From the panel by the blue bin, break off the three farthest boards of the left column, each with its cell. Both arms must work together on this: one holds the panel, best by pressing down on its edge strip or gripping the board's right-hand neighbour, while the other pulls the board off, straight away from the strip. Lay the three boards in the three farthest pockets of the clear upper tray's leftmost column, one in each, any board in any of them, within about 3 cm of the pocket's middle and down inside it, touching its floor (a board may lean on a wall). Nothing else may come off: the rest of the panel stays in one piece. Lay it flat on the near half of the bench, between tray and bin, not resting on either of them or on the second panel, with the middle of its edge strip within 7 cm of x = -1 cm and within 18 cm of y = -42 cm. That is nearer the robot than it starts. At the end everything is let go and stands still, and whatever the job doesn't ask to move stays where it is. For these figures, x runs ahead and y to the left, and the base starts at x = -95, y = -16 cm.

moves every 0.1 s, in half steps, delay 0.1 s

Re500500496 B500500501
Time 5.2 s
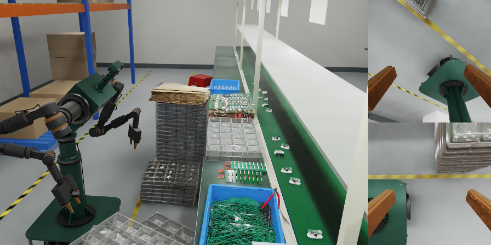C520 R362751604537593497488501401072e262657605 L404760814483599503550511414072e348724805

R506498501504500498500e502502486
R510500501506500497500e503502473
R512500497508500497500e505504459
R513500494510500497500e508502445
R517500492512502497500e510500432
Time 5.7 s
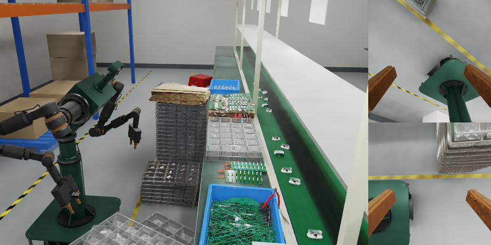C520 R363751604537593502487507401072e263657597 L404760814483599503550511414072e348724805

R521498492516502496500e515500422
R523496489516500496500e522496413
R526492485518502498500e529492404
R530490482520504500500e537488397
R536486480520504500500e546484392
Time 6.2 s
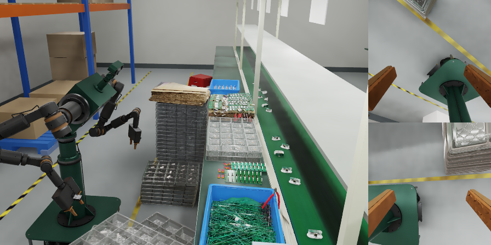C520 R368750600539591515483523404072e270655575 L404760814483599503550511414072e348724805

R540482479520504500500e556478389
R544476479520506502500e568470390
R550472480521506506500e578466390
R556466481521508506500e590460393
R562458483521510506500e599448400
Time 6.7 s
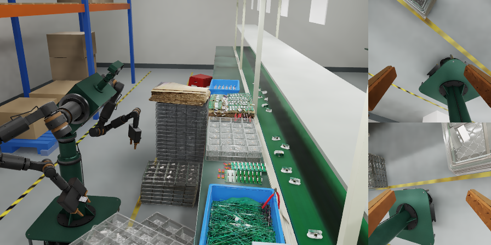C520 R382743594538587531472543414072e291645546 L404760814483599503549511414072e348724805

R565452487521510510500e608440409
R574446492521510512500e617436418
R578440499521512512500e625428429
R581436507519514512500e629418445
R580432517518514514500e632414461
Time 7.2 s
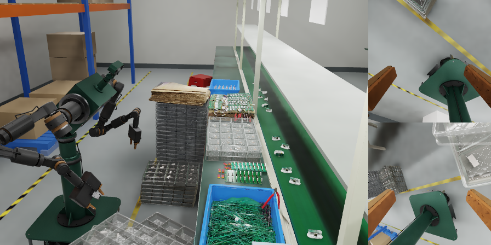C520 R399730593535583543456555429072e317629529 L404760814483599503549511414072e348724805

R582428527518516514500e634408477
R583426535518516514500e634404493
R576430548516516516500e632404509
R575426558516518516500e630402525
R568426567514516517500e622402542
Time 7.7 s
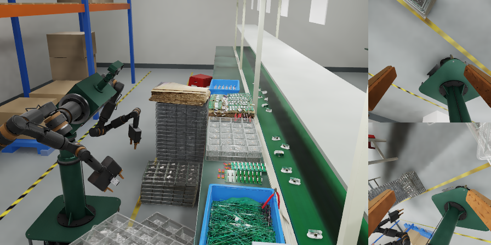C520 R421711603532580551436558449072e350606527 L404760814483599503549511414072e348724805

R561434574512518517500e615406555
R556436580512518517500e607410568
R544442586512518517500e598412579
R539448590512518517500e587418589
R529456591510516517500e577426594
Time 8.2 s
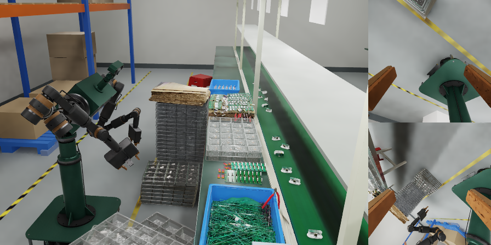C520 R436694624530578556419552471072e377584544 L404760814483599503549511414072e348724805

R523460592508516515500e568432599
R516466589506516513500e554438601
R510474583506516513500e546446601
R501482578506516513500e535454597
R496488573506514513500e529462591
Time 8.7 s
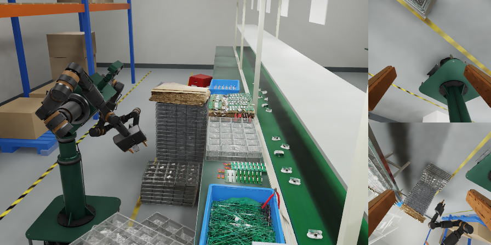C520 R441685649529577557409541492072e392568570 L404760814483599503549511414072e348724805

R494492567503512512500e524470586
R490498555501512510500e517474579
R492498549503510508500e512480569
R490500539501508506500e509484557
R491502529501506506500e505488546
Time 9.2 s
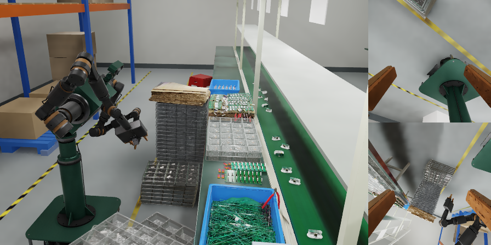C520 R440683663529577557406533503072e396562587 L404760814483599503549511414072e348724805

R492502521500506504500e504492534
R493504509e502496520
R496502504e501498508
hold
R498502498
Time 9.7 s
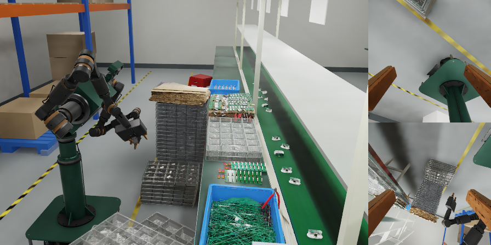C520 R439683665530577556406533505072e397561592 L404760814483599503549511414072e348724806

R498502496
R498502496
hold
L504500504500502498500e501500506
L519500512501506494500e504502522
L541500523503510488500e511504543
L562498535502516482500e517502564
L579492543501522476500e523500582
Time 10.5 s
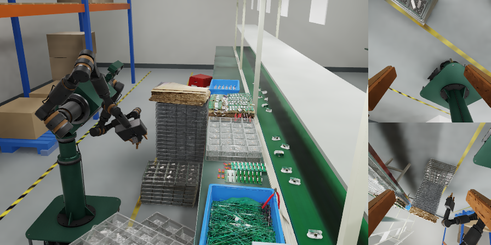C520 R439683665530577556406533505072e397561592 L412760818492600504544507411072e350723814

L596482549503526471500e530494599
L608472548503530470500e539486614
L618460545502534468500e547476626
L621444538502536466500e551464631
L622430528502538466500e558448634
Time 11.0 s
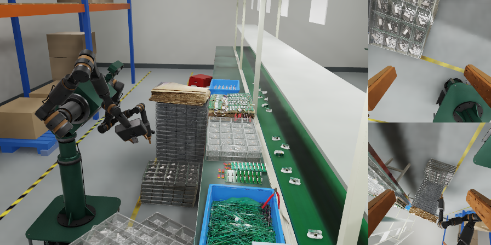C520 R439683665530577556406533505072e397561592 L444750828526597501513497401072e361716846

L619416519502540468500e564434634
L612404507500540468500e567418629
L602394492499540470500e566404621
L587388482499540472500e567390613
L573384471499538474500e566378599
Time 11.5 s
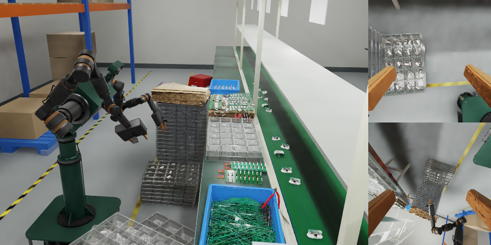C520 R439683665530577556406533505072e397561592 L471723825549586484475496403072e378693876

L558384463499538478500e564372585
L547386456498536480500e558368570
L535392452498530484500e553368554
L522400449498528486500e547372541
L514408450499526488500e535380528
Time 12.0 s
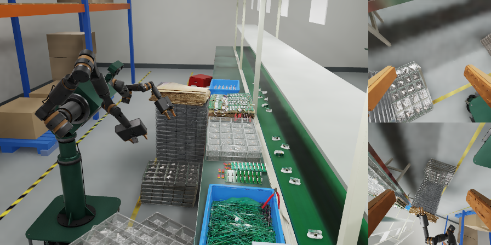C520 R439683665530577556406533505072e397561592 L481697813554577466449498414072e390665891

L507422455499522490500e528392519
L501434460499516492500e521408510
L498450466499512494500e517426504
L499464474500510496500e512444501
L498480486500506498500e506468499
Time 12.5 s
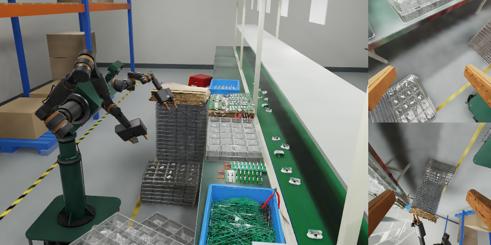C520 R439683665530577556406533505072e397561592 L481681802553572456437500423072e396643895

L500492496e502488500
hold
hold
hold
hold
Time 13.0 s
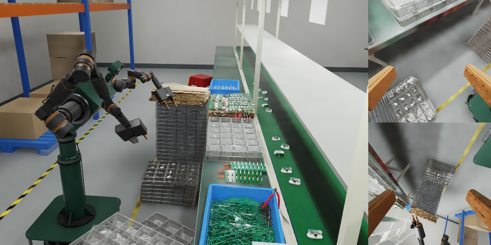C520 R439683665530577556406533505072e398561592 L481680801553572455436500423072e397640895

B505498500
B510497500
B514495500
B517494500
B518494500
B519494499
B519494499
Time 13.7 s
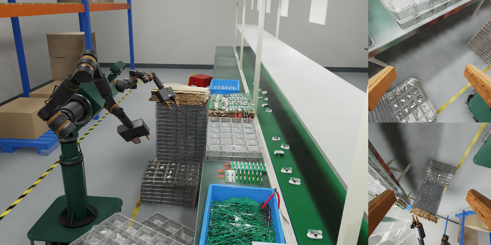C520 R444683663530577556406533505072e402561590 L486680799553572455436500423072e401640893

B519493500
B519493500
B519493500
B519494499
B519494499
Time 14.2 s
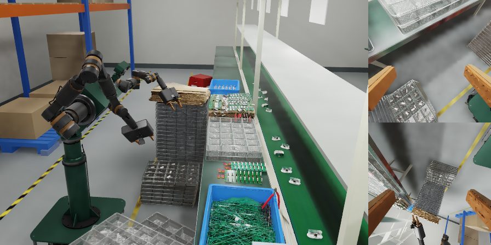C520 R450683660530577556406533505072e407561587 L491680797553572455436500423072e407640890

B518494499
B518493500
B518493500
B519493500
B519494499
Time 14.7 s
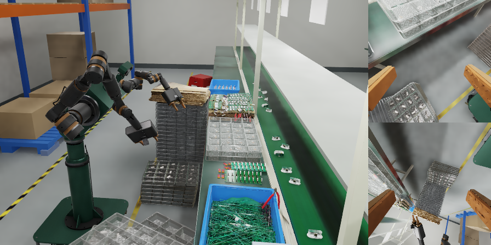C520 R456683658530577556406533505072e413561584 L497680794553572455436500423072e413640887

B519494499
B519494499
B519494500
B519493500
B519493500
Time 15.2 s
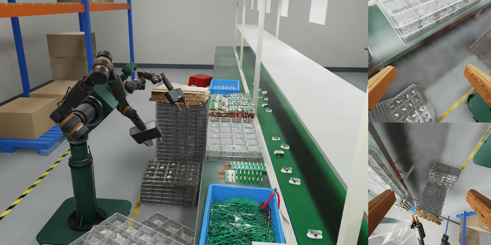C520 R461683655530577556406533505072e419561582 L503680791553572455436500423072e418640885

B518493499
B518494499
B518494500
B519494500
B519494499
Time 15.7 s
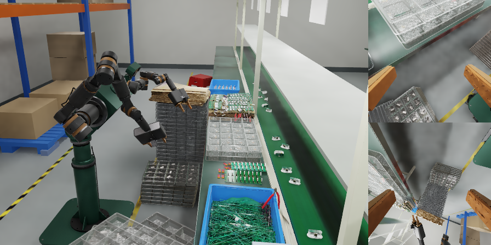C520 R467683652530577556406533505072e425561579 L509680789553572455436500423072e424640882

B519493499
B519493500
B518493500
B519493499
B519494499
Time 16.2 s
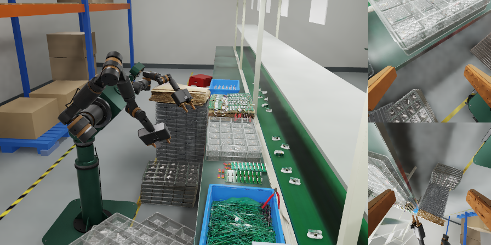C520 R472683650530577556406533505072e430561577 L514680786553572455436500423072e429640880

B519494499
B519494499
B518494499
B518493500
B518493500
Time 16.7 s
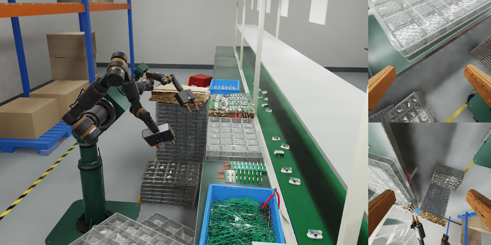C520 R478683647530577556406533505072e435561574 L520680783553572455436500424072e435640877

B519493499
B519494499
B519494499
B519494499
B519493499
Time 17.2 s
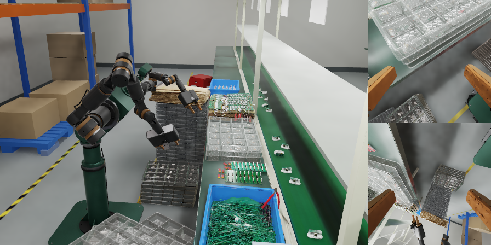C520 R483683644530577556406533505072e441561571 L525680781553572455435500424072e441640874

B519493499
B519493499
B518494500
B518494500
B518494499
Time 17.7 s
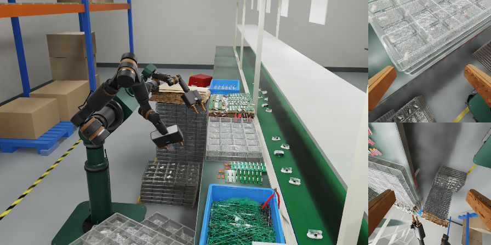C520 R489683641530577556406533505072e447561568 L532680777553572455435500424072e447640871

B518494499
B519493499
B519493499
B519493499
B519493500
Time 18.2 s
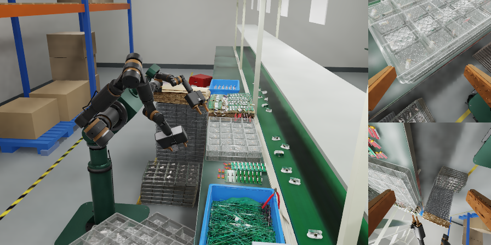C520 R494683639530577556406533505072e451561566 L537680775553572455435500424072e453640869

B519494500
B519494499
B519494499
B518494499
B518493499
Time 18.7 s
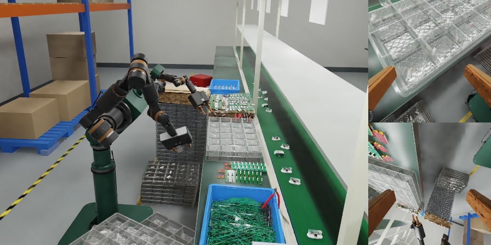C520 R500683636530577556406533505072e458561563 L543680772553572455435500424072e459640866

B518493499
B519493500
B519494499
B519494499
B519494499
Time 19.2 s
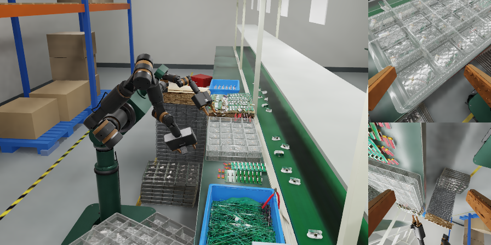C520 R506683633530577556406533505072e463561560 L549680769553572455435500424072e465640863

B519494500
B519493500
B519493499
B518493499
B518494499
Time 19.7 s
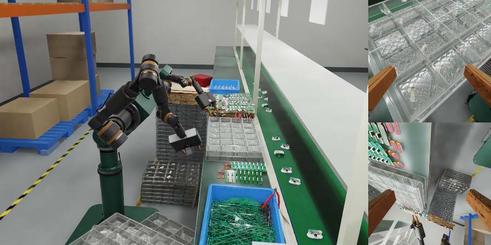C520 R511683630530577556406533505072e468561557 L554680766553572455435500424072e470640861

B518494499
B519494499
B519494499
B519493500
B519493500
